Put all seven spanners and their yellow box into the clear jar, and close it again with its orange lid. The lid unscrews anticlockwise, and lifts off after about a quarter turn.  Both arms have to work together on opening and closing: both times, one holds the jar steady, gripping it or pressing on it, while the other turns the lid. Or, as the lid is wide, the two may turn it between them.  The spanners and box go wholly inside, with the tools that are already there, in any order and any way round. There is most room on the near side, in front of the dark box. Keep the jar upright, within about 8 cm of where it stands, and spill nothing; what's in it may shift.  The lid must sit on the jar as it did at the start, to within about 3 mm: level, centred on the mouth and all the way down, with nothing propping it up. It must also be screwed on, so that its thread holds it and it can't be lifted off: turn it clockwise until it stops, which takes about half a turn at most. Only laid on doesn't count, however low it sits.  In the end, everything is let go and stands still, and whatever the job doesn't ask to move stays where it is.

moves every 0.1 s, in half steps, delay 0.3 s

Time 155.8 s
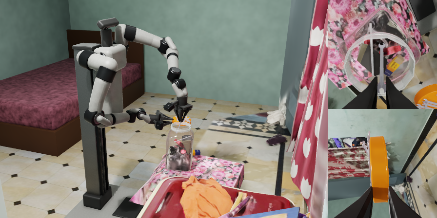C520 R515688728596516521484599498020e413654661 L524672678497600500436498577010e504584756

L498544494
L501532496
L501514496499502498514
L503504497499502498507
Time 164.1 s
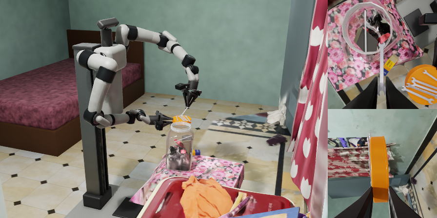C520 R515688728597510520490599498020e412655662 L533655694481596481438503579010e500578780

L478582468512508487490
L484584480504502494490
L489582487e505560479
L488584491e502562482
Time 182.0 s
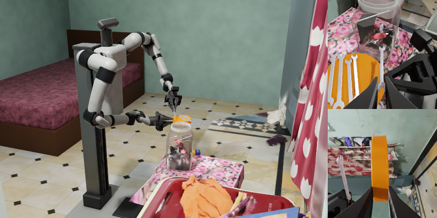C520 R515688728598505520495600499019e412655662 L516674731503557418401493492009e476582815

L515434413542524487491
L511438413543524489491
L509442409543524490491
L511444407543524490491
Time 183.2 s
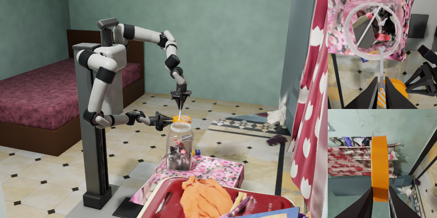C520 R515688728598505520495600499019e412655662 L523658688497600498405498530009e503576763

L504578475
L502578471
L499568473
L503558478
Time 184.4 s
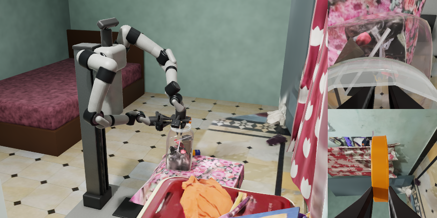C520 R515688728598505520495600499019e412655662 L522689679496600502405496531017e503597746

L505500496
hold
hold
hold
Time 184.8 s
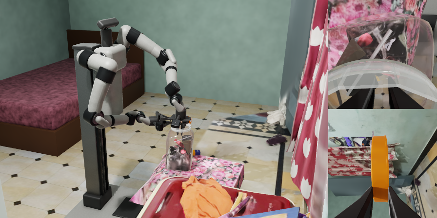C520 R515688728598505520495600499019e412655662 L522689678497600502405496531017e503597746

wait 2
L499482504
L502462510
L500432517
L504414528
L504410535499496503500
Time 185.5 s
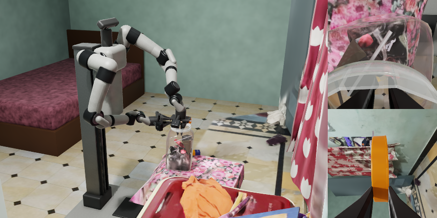C520 R515688728598505520495600499019e412655662 L522688677498600501406497533017e503596747

L505410537494496502500
L504432563484490504500
L503450584472484506500
L510488603464478507500
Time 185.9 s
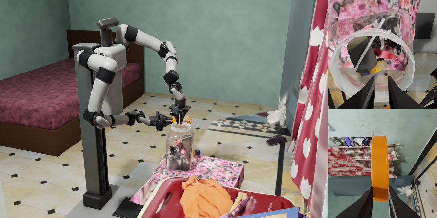C520 R515688728598505520495600499019e412655662 L522672681498600499406499534017e504587755

L508520610459476509500
L499536609455476510500
L500538611455476510500
L503536607456476508489
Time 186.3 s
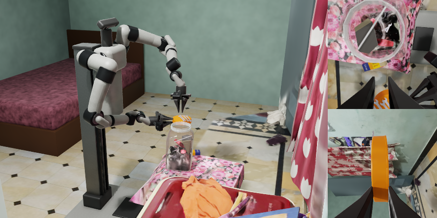C520 R515688728598505520495600499019e412655662 L523663695498597476403504525017e500583780

L503536607457476510489
L500536604455476510495
L505536607456476508500
L504534597464478507500
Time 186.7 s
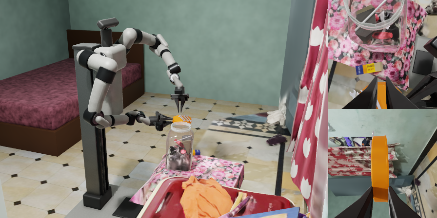C520 R515688728598505520495600499019e412655662 L523670714499583444401505510006e486584806

L501528578469482507500
L503516550476488505500
L502512535485492506500
L499502515491498503500
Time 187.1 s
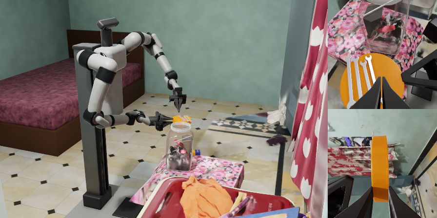C520 R515688728598505520495600499019e412655662 L523676733505562421400502495002e477583815

L502498506
L503496501
L502496499
L502496499
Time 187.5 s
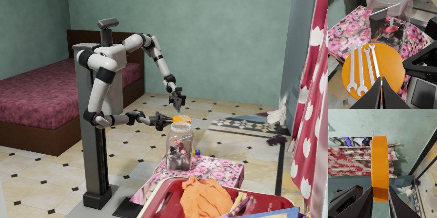C520 R515688728598505520495600499019e412655662 L523678738508553416400499490002e476586815

L502496499
L502496499
hold
hold
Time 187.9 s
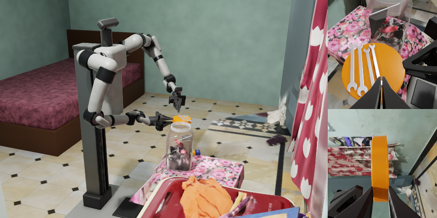C520 R515688728598505520495600499019e412655662 L523678738508553416400499491002e476586816

hold
L502514493501498502500
L505530483
L503534486
L498530490
L500522500
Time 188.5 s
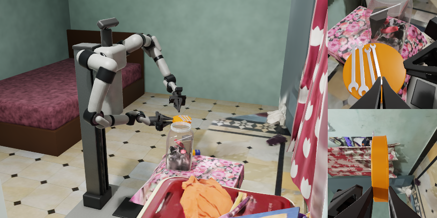C520 R515688728598505520495600499019e412655662 L524679738508553416400499490002e476587815

L503514501
L495508498
L485504495
L481504494
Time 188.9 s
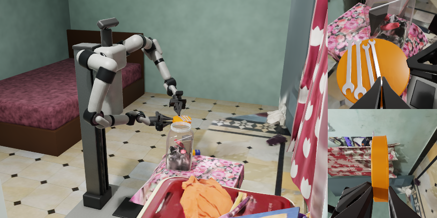C520 R515688728598505520495600498019e412655662 L524684737507553416401497490002e478591814

L476504492
L477504496
L477504496
L486492497
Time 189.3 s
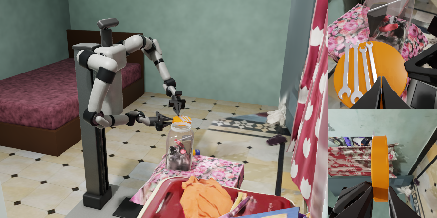C520 R515688728598506520495600498019e412655662 L523684735508553415401498490002e478591814

L494480500
L500482506497482499523
L508488510495466498523
L502496510494460500514
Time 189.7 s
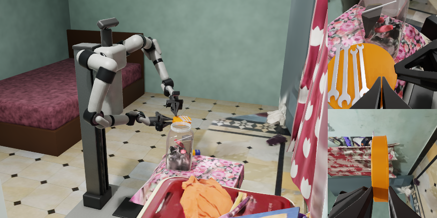C520 R515688728598506520495600498019e412655662 L519683734507552415401498490002e477590815

L501496508493460498500
L502496510493460498500
L503494509493460498500
L499498504496478499500
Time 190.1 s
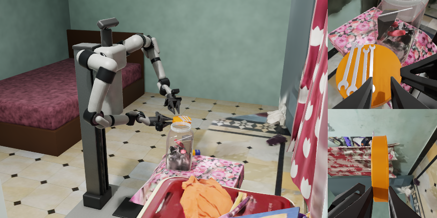C520 R515688728598506520495600498019e412655662 L521680736527550417405499469023e475588816

L496500501498494501500
hold
hold
hold
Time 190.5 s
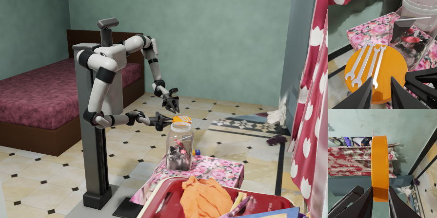C520 R515688728598506520495600498019e412655662 L521679737543547423413498451023e474589816

hold
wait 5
L508506497501512502482
L515512494503524501482
L522514496504530501492
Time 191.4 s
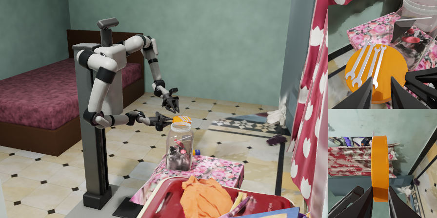C520 R515688728598506520495600498019e412655662 L521679737543546423413498450023e474589816

L521512488503530501506
L512516491503518501506
L504520494500508500505
L497518492
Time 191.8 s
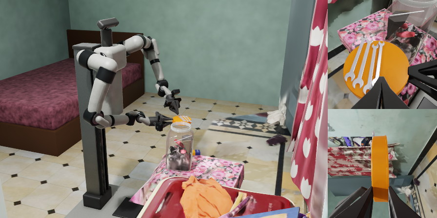C520 R515688728598506520495600498019e412655662 L523682738531548418407497463000e475590816

L496514495
L489508493
L482508492
L479504490
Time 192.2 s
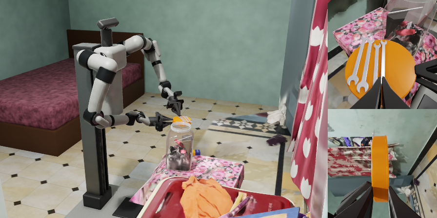C520 R515689728598506520494600498019e411655663 L525684737528548417406497467001e477592815

L476504492
L474504493
L479502490
L487490494
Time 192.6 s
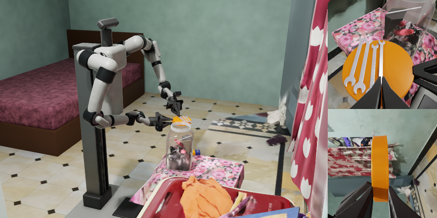C520 R515689728598506520494600498019e411655663 L523685736527548416405498468001e477593815

L493478498
L500476511499500498525
L508476521496500495525
L503488514497502497515
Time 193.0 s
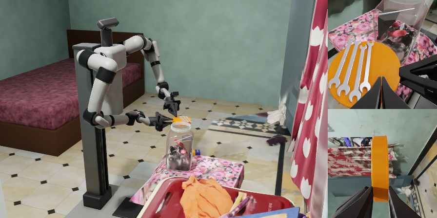C520 R515689728598506520494600498019e411655663 L519684734526547416405496468001e476592815

L497498503
hold
hold
L499498496
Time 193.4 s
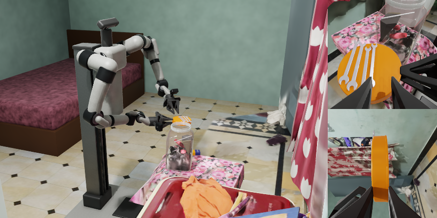C520 R515689728598506520494600499019e411655663 L520680737528546416405498468025e475589816

hold
hold
hold
hold
L513504495508500504485
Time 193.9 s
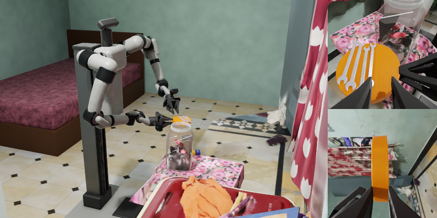C520 R515689728598506520494600499019e411655663 L519681737527546415405497468025e475589816

L526508490515500505485
L533504486517500506491
L536498476515502505500
L534498477517502505500
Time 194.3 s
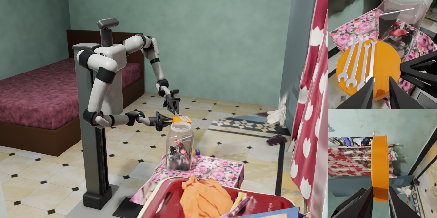C520 R515689728598506520494600499019e411655663 L520682738526550418405497468014e475589816

L533502479517502506500
L519496482508502504500
L510492488
L501498496
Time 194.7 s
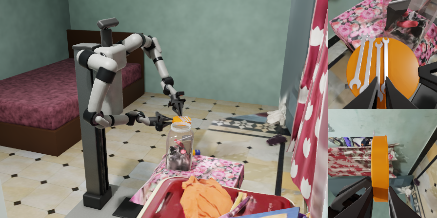C520 R515689728598506520494600498019e411655663 L527684736523562425405497468010e477588814

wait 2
L499506498
L499514496
L501516496
L499516498
L503510501
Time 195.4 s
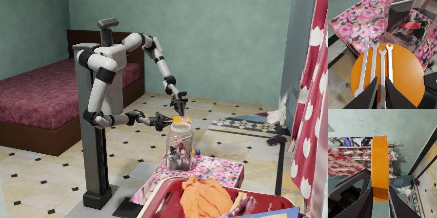C520 R515689728598506520494600498019e411655663 L529684734522563426405497469010e479588813

L502506499
L499504498
L492502496
L488502496502500499507
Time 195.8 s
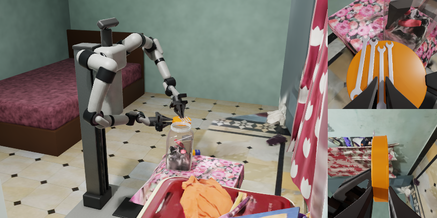C520 R515689728598506520494600498019e411655663 L529686733521563426405496469010e479590813

L488500496502500499507
L485500495499500498509
L486502497501500497505
L491502499
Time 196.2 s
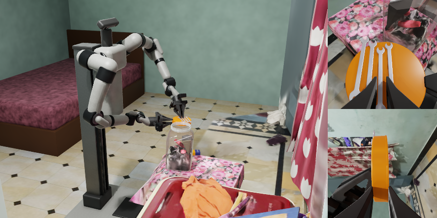C520 R515689728598506520494600498019e411655663 L528686732521563425405496469013e479590813

L494500500
L501486502
L501472504
L499476522490492495506
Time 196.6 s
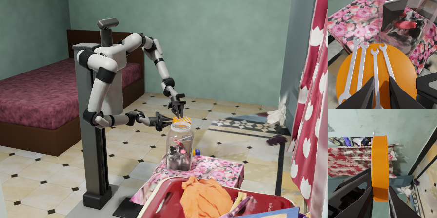C520 R515689728598506520494600498019e411655663 L526686731521563425405496470019e479590813

L501484538479486490506
L491500550476484492500
L486508554476484494500
L495504532488488496500
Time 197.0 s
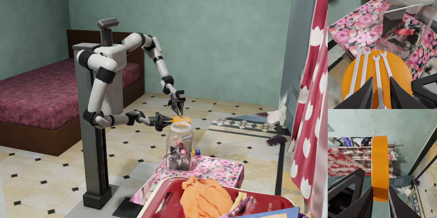C520 R515689728598506520494600498019e411655663 L526680732524557422405497468022e477588814

L499506515500494500500
hold
hold
hold
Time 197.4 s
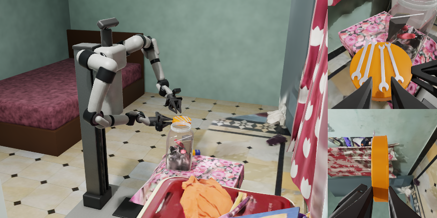C520 R515689728598506520494600498019e411655663 L524681740532546417408496462024e475589816

hold
L504508492500494500500
L503518484500490500500
L499522485498492501500
L494524489
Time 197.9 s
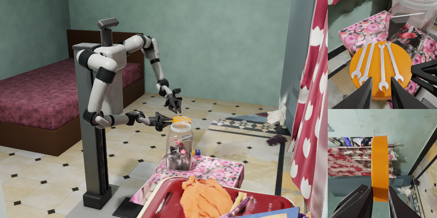C520 R515689728598506520494600498019e411655663 L524681740533546418408496461024e475589816

L497520499
L499516503
L499510498
L499508498
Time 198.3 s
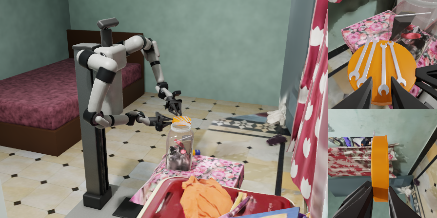C520 R515689728598506520494600498019e411655663 L524684738537546419410495456024e476592815

L500506500501502497476
L498504501502502499476
L498504501500500500488
L498502501499500498489
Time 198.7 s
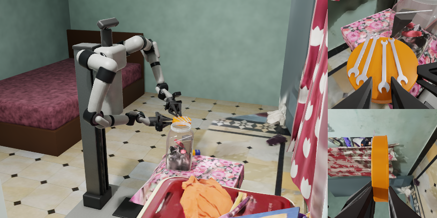C520 R515689728598506520494600498019e411655663 L524686738537546419410495456018e476594815

L498502501500502500489
L498504501
R500500500501500497490 L498490501
R500500500503500497490 L498478501
R502498499504500494490 L499454498
R501504497503502497490 L499438498
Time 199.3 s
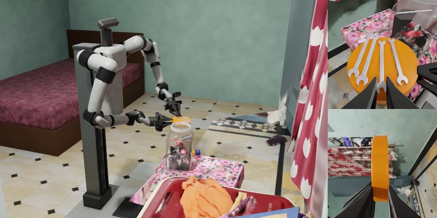C520 R515689728598506520494600498019e411655663 L524686738537546419410496456012e476593815

R499506498 L502456499
R497506499 L501484502
R499508498 L496500499
R499510496 L495500498
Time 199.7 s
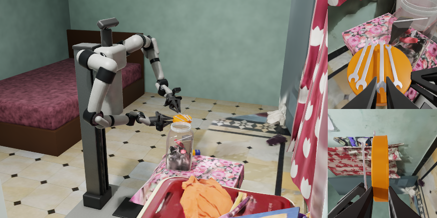C520 R515687728598501520499600500019e411655663 L525677738537546419410496457012e475588816

R499506498 L495500498
L495500498
L497500497
hold
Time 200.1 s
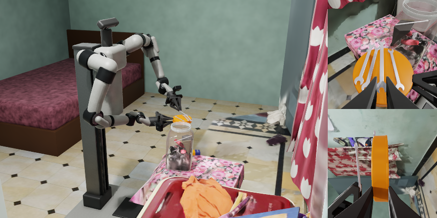C520 R515687728598501520498600501019e411655663 L525676738537546419410497457012e474586816

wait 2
L498480482511506500490
L496462465520512501490
L503424437528520496490
L504412430539526496490
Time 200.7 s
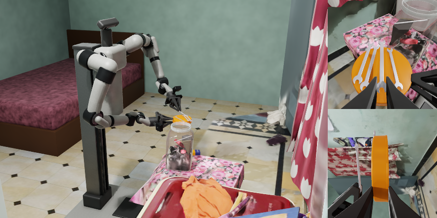C520 R515688728598501520498600501019e411655663 L524677738535548420410496457012e474585816

L501404416542530497490
L503410416544530497490
L497420405542532499490
L494430402542532499490
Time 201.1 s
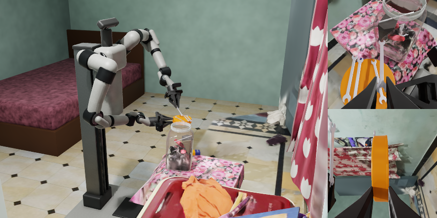C520 R515688728598502520498600501019e411655663 L521666727522568431404501470012e475577814

L493444400542532499490
L494456402543532501490
L491474401541532502490
L493484400540534500490
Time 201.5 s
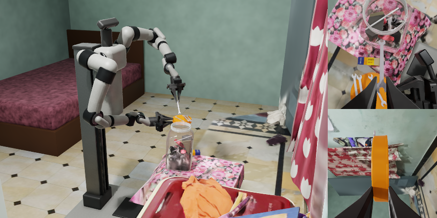C520 R515688728598502520498600501019e411655663 L520653711508589455400505492012e486575803

L499514404540530498490
L499542411537528497490
L501562427525522497490
L503576444515514499490
